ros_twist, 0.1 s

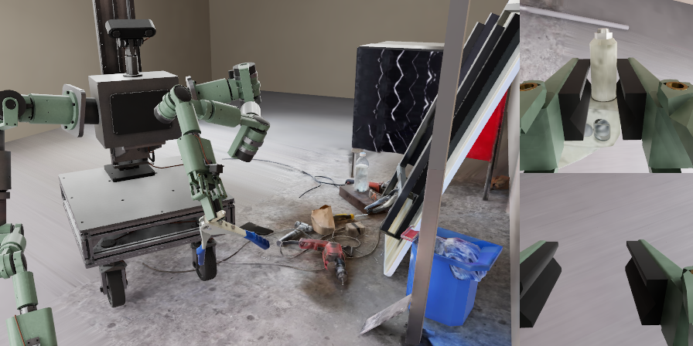R 736 -433 201, 75 0 -67, -1 -100 -1, 44. L 772 -17 577, 70 -5 -71, 37 -83 41, 16. Base. Camera 1662 -387 1028, -82 45 -34, 48 88 0

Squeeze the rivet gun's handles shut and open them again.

right_twist: {linear: {x: 0.003, y: 0.059, z: 0.013}, angular: {x: 0.09, y: -0.02, z: 0.11}}
right_gripper: {position: 0.046}
left_twist: {linear: {x: 0.000, y: 0.000, z: 0.000}, angular: {x: 0.00, y: 0.00, z: 0.00}}
left_gripper: {position: 0.000}
cmd_vel: {linear: {x: 0.000, y: 0.000}, angular: {z: 0.00}}
